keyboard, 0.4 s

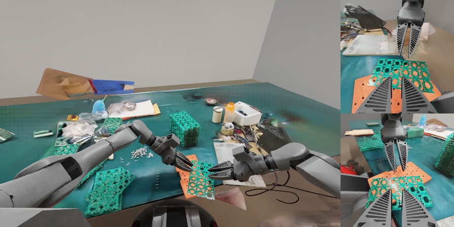R 199 582 430, -73 63 26, 33 -1 94, 26. L 101 590 471, 77 63 -10, -13 0 -99, 26. Base. Camera 654, 0 50 87, 100 0 0

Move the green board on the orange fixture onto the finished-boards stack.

R> a1 f10 s13 k1 q3 l1 x1 L> d8 f2 s2 e3 x1
